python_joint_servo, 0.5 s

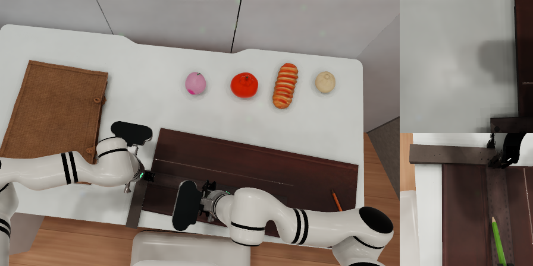R joints 47 105 38 112 -142 85 5, 227 -16 92, 15 22 -96, 98 -12 13, 7. L joints -47 -93 -33 -86 -58 70 118, 264 164 22, 0 1 -100, -8 -100 -1, 32. Camera 177 -14 971, 24 3 -97, 11 -99 0
right.servo_j([0.816, 1.839, 0.663, 1.958, -2.473, 1.482, 0.086])
right.gripper.move(0.007)
left.servo_j([-0.819, -1.620, -0.571, -1.506, -1.015, 1.221, 2.054])
left.gripper.move(0.032)

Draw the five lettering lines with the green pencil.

right.servo_j([0.963, 2.036, 0.687, 1.741, -2.493, 1.479, 0.104])
right.gripper.move(0.000)
left.gripper.move(0.000)
